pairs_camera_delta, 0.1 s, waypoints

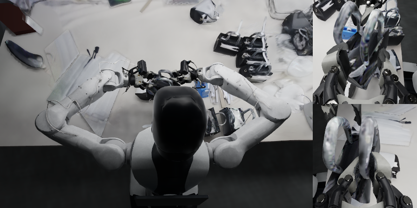R 84 -152 1004, -95 2 31, 11 -92 38, 15. L -14 -127 978, 93 -3 37, 17 92 -35, 47. Camera 1327, 0 -32 -95

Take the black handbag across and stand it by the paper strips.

R: position x=+57 y=-9 z=+2 rotation rx=+0.1 ry=+3.1 rz=+6.9 grip=-15 | L: position x=-60 y=+1 z=-26 rotation rx=+0.5 ry=-0.1 rz=+0.0 grip=+1
